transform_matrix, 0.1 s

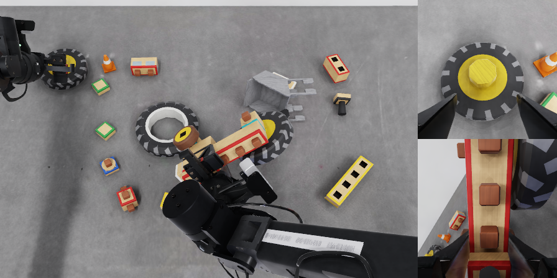R 312 -11 130, 93 -1 -37, -31 -57 -76, 31. L 566 362 74, 68 -7 -73, -9 -100 2, 60. Camera -3 2 716, 51 0 -86, 1 -100 1
right matrix: 0.204 -0.308 0.929 0.312 -0.824 -0.567 -0.007 -0.011 0.529 -0.764 -0.369 0.130; gripper: 0.031
left matrix: 0.724 -0.085 0.685 0.566 -0.050 -0.996 -0.071 0.362 0.688 0.017 -0.725 0.074; gripper: 0.060

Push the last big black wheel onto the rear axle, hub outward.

right matrix: 0.201 -0.309 0.930 0.312 -0.824 -0.566 -0.010 -0.011 0.529 -0.765 -0.368 0.130; gripper: 0.000
left matrix: 0.707 -0.060 0.705 0.577 -0.039 -0.998 -0.046 0.364 0.706 0.005 -0.708 0.071
